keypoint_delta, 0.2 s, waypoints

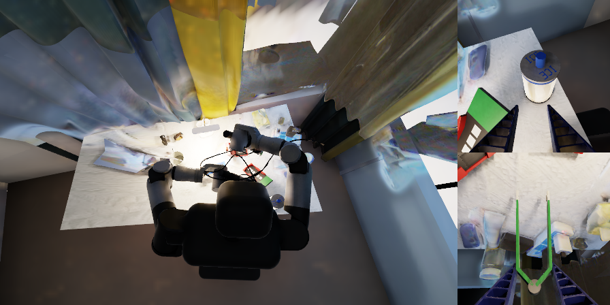R 205 1124 405, 47 87 15, -29 -1 96, 41. L 190 1138 130, 81 55 -20, -23 -1 -97, 38. Camera 1297, 1 95 30, 100 -1 0

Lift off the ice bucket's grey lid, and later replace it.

R501514500501498500506499492 L519501494500495489505496497
